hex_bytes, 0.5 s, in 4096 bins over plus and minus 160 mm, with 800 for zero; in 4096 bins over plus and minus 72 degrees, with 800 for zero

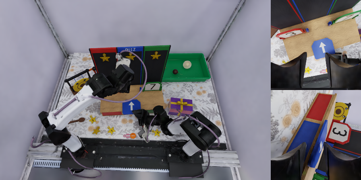R 4 923 370, -91 37 17, -36 -93 8, 40. L -59 692 437, 17 69 70, 98 -1 -22, 42. Camera 999, 0 86 51, 100 -1 0

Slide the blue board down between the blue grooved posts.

8007FF7FD7FC8017FB864800800800800800800817
